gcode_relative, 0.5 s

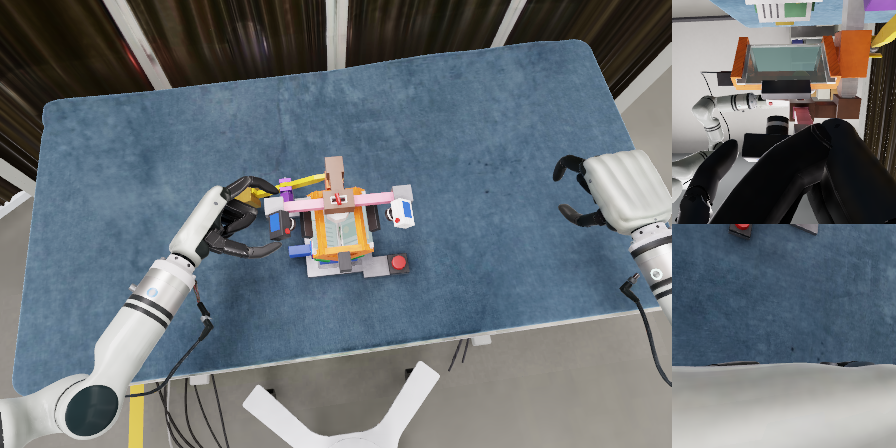R 370 -361 177, 31 46 -83, 92 9 39, 35, tips -19 95 112, -35 124 135, -30 86 77, -42 86 60, -61 81 54. L 380 66 196, -3 -100 -4, 100 -3 3, 73, tips 15 81 127, 33 142 144, 31 83 84, 45 84 67, 61 81 58. Camera 147 10 760, 35 -5 -93, -14 -99 0

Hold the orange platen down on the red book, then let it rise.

T1 G91 G1 X0.0 Y0.0 Z0.0 A0.0 B0.0 C0.0 S42.5
T2 G91 G1 X-1.3 Y17.0 Z-3.1 A0.4 B0.0 C-0.1 S81.5
